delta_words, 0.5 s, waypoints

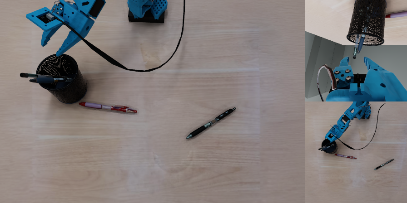R -200 395 270, -57 48 -66, 81 16 -57, 29. Camera 538, 0 93 36, 100 0 0

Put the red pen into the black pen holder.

R right 64 down 18 near 12 tipaway 30 ccw 32 tipleft 12 open 1
